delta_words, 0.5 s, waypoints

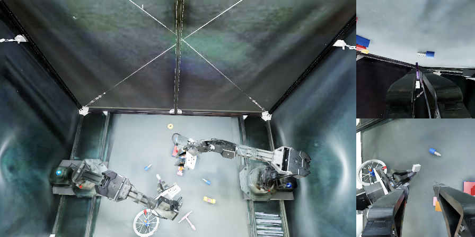R 18 1030 258, -72 68 -13, 14 33 93, 33. L -62 1200 189, -30 62 72, -82 22 -53, 2. Camera 1269, 2 90 43, 100 -3 0

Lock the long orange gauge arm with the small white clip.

R left 66 down 87 away 1 tipnear 24 ccw 22 tipright 17 open 1 L right 2 near 4 tipaway 1 cw 1 tipright 1 close 2
